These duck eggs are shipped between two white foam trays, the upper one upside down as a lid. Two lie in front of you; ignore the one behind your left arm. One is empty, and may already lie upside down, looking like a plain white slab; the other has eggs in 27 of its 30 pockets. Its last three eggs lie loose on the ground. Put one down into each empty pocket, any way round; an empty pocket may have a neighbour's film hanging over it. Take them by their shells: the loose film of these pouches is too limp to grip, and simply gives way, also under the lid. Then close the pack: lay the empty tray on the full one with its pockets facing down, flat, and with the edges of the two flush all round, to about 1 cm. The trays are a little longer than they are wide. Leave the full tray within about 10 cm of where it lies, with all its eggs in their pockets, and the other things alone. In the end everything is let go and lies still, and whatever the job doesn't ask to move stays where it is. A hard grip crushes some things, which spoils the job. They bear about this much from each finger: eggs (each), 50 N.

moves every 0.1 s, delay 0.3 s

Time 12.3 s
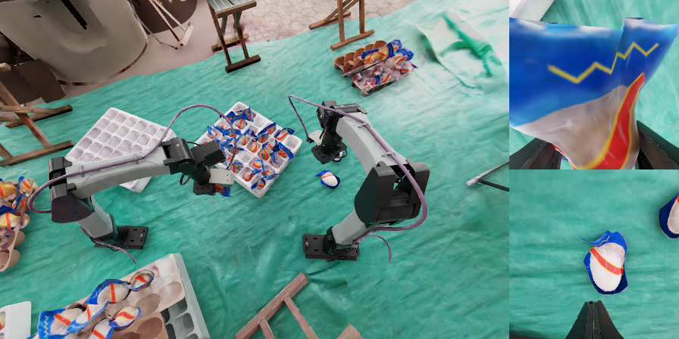C567 R565666326514599491587492548008 L459669301514599491507490401046

R512512493496498498527 L536504555500496480500
R517518489493498498511 L545503559502497474500
R521524486491497497500 L552502560504499470500
R523526486491496497500 L557502561506501468500
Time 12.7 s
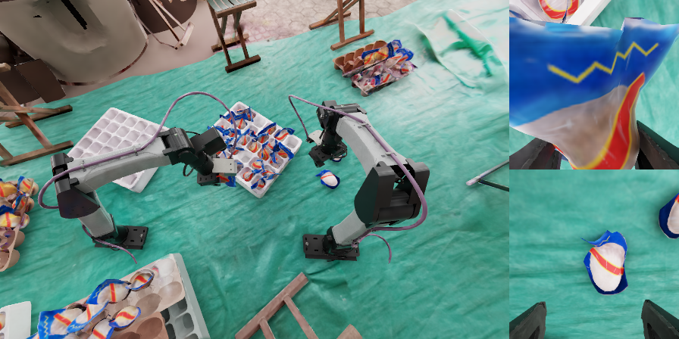C567 R565666326514599491587492549068 L464664311525597494510492401046

R522528487491494497500 L555511556507502469500
R521528488491494497500 L551520551508502470500
R519530489491493497500 L539527535507503475500
R517531489491493497500 L528533521506503481500
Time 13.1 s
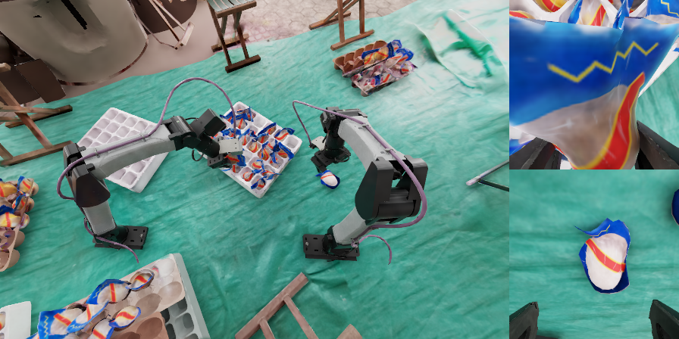C567 R569671323515598484587495550073 L474665327545589500513493401046

R515531490492494498500 L519532511504503487500
R513530491493495498500 L516527508503502490500
R511527493495496498500 L513522506502502493500
R509524494497497498500 L510521505500502495500
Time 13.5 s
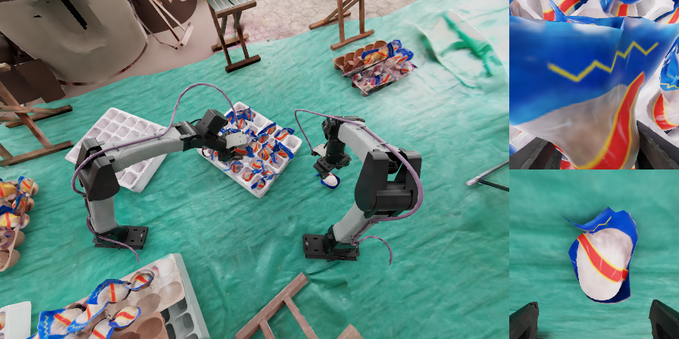C567 R574681319517595475584499554073 L484672340564576506512498401046

R507520494498497498500 L507519503499502496500
R507517494 L505519501498502497500
R507514495 L503517500498501498500
R506511495 L503517500
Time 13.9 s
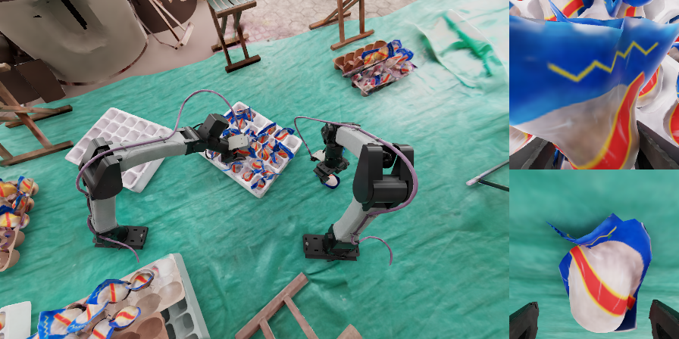C567 R576689318518594472583501556073 L487675341568572508511501401046

R506508495 L502517500
R505506494 L502517500
R505504493 L501515500
R505504492 L500510500
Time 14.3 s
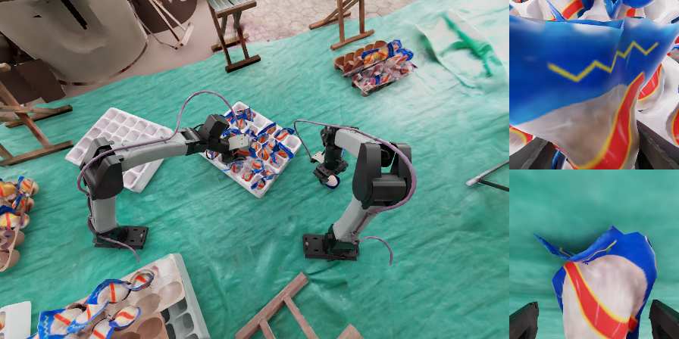C567 R577692318519594473582500557073 L487676341570571508511501401046

R505504491497499499500 L500503501
R504503493
R502502496
hold
